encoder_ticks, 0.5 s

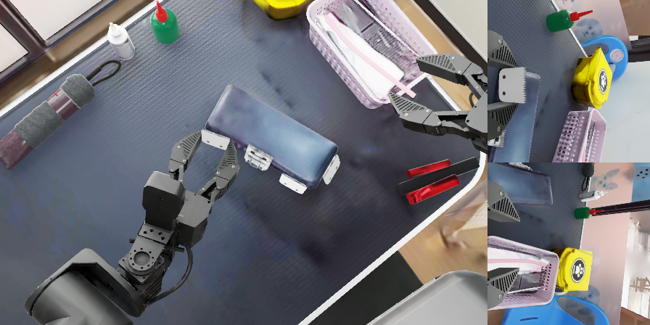R joints -15 -116 85 -150 -57 -28 -34, 297 -301 179, 78 21 -59, 28 -96 3, 61. L joints -59 54 -102 -117 60 5 19, 394 -25 78, 51 -69 -51, -80 -60 0, 45. Camera 203 43 960, 16 -10 -98, -55 -83 0
1881,730,3020,343,1401,1725,1663,61,1374,2663,888,712,2734,2104,2267,45

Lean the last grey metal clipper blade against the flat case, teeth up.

1881,730,3020,343,1401,1725,1663,62,1428,2638,882,880,2631,1905,2082,33
